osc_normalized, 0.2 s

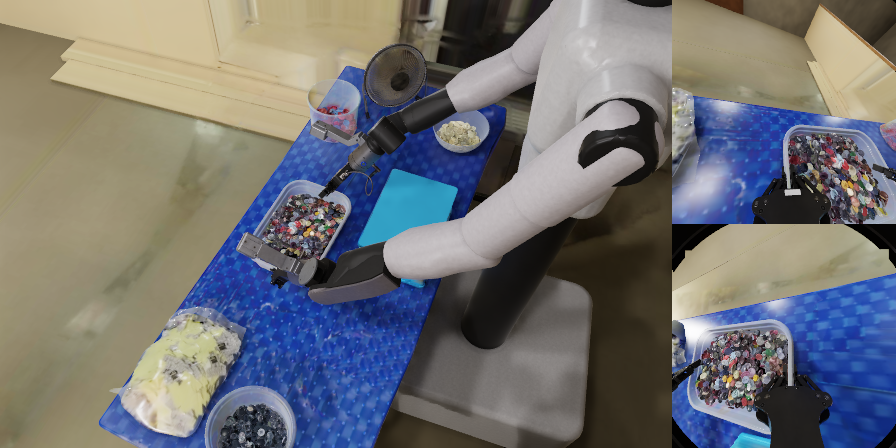R 496 -88 50, 53 23 -82, -11 -94 -33, 8. L 528 167 51, 61 -33 -72, -11 -93 34, 6. Camera 165 760 1172, 19 -55 -81, -94 -33 0

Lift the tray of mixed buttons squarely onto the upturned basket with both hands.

[-0.002, 0.000, 0.029, 0.002, -0.007, 0.002, 1.00, 0.000, -0.001, 0.031, -0.002, 0.001, 0.003, 1.00]
